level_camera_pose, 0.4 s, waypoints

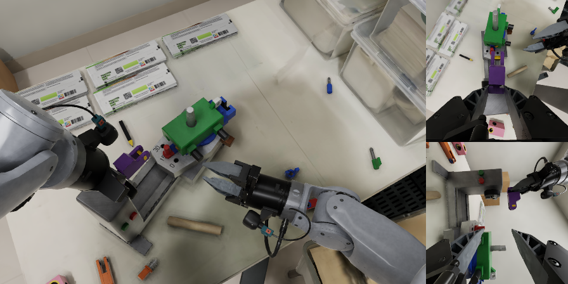R -9 644 265, -93 -1 36, 4 -100 6, 54. L -172 587 229, 19 95 23, 80 -2 -60, 28. Camera 809, 0 89 46, 100 0 0
R498661316407499536504400506054 L457647307519595523580498440028

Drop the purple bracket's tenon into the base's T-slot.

R492659316405501532499400498055 L467654312520596521573500431000
